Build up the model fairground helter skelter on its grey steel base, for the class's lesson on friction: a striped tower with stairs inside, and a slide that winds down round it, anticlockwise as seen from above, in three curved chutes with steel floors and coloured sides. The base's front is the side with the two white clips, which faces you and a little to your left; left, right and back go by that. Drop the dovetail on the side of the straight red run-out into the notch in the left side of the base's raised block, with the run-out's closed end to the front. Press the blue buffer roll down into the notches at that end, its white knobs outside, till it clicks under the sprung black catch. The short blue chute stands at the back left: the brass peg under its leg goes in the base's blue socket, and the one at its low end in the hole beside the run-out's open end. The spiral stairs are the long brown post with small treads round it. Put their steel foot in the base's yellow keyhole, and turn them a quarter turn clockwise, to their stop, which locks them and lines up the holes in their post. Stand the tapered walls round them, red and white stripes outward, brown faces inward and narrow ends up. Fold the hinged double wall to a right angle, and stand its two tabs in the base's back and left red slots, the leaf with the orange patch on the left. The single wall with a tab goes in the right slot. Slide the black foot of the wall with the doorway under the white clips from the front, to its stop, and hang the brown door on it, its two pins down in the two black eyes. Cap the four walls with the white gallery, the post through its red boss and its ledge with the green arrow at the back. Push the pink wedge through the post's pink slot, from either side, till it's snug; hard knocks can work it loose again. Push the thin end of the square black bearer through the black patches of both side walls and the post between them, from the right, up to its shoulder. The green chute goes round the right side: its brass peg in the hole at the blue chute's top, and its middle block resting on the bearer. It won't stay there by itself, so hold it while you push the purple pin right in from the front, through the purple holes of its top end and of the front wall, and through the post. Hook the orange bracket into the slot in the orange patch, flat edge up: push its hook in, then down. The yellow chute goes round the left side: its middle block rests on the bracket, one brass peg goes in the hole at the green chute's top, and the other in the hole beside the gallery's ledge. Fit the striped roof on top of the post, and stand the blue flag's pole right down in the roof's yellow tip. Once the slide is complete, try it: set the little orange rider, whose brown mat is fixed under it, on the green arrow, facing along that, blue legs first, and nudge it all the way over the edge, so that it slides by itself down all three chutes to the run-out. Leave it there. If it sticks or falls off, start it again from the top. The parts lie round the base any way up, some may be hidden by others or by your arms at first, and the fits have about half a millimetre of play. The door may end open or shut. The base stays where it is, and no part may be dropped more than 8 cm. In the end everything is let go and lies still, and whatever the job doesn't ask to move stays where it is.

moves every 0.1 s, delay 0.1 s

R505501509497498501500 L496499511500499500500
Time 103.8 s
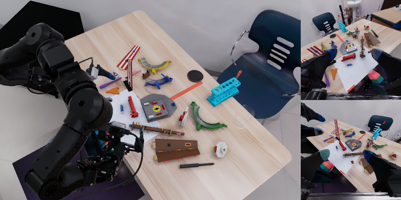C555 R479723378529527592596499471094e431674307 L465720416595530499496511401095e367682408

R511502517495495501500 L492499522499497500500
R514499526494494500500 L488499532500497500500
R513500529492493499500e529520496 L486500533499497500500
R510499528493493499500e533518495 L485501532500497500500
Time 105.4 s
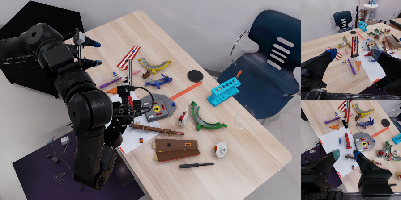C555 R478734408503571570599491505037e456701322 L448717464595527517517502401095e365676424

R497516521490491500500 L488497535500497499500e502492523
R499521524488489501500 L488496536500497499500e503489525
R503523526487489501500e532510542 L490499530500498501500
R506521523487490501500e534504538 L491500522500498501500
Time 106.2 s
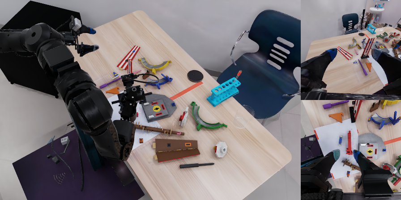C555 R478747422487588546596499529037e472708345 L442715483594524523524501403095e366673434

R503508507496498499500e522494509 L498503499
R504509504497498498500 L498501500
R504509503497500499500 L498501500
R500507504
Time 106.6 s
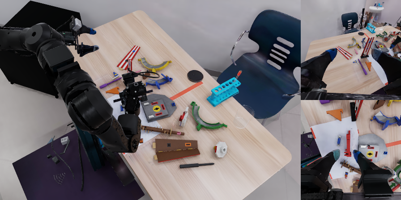C555 R479751425486591540595500533037e478706350 L442715482594525522523500403095e366671436

R499506505e508497504
R499506504e510496503 Le500495504
R501507503 Le500495504
R502506501 L500502499
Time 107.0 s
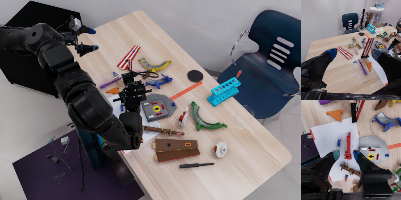C555 R478753427486591540594500533037e480705352 L442715482594525523524500403095e366671436

R501503500
hold
hold
hold
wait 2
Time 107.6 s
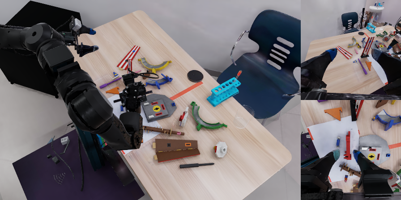C555 R478754427486591539595500533037e480705352 L442716482594525523523500403095e367670437

hold
R499507504
R499515506
R498518506
R498517506
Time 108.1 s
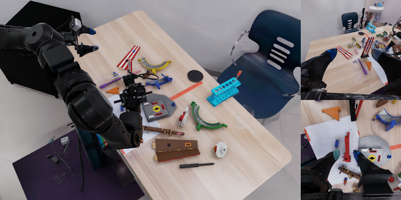C555 R478758428487591540595500532037e480705353 L442716482594525523523500403095e367670437

R498513506
R498511505e505497508
R498508504e506497507
R500506503
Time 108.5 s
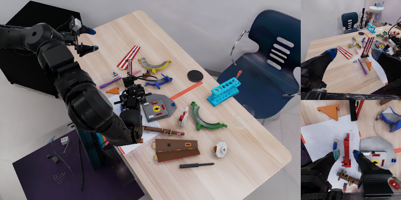C555 R478763430487591540595500532037e480705356 L442716482594525523523500403095e367670437

R500505502
R498503503
R499502501499500500463
R499500501500500500463
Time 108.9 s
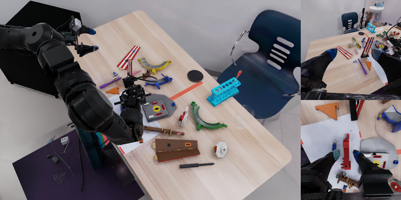C555 R478765431486591539595500532030e480705357 L442716482594525523523500403095e367670437

R500500501500500500477
R500500500500500500487
R499500500500500500487
R499500500500500500487
R500498500
R501496499
R501492499
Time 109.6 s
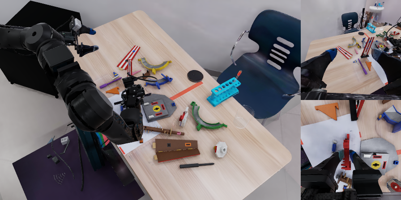C555 R478765431487591539595500532014e480704358 L442716482594525523523500403095e367670437

R500488500
R502485500e508497497
R503482500e509496497
R503479500
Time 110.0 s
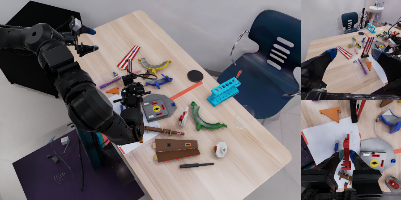C555 R477760431486591539595501532014e481704357 L442716482594525523523500403095e367670437

R501477501
R501485501
R503493501
R502498499
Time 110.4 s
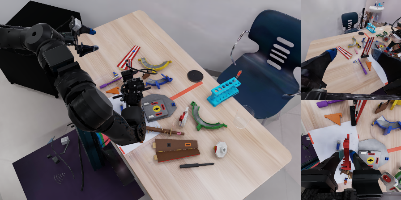C555 R477754431486591539594500533014e483703356 L442716482594525523523500403095e367670437

R502499499
R502499499
R502499499
hold
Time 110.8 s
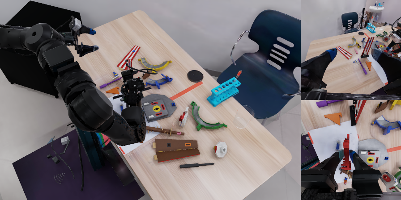C555 R477754431487591539594500533014e483703356 L442716482594525523523500403095e367670437

hold
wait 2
R501499501501503503490
R503497501502506506490
R506496501504510509490
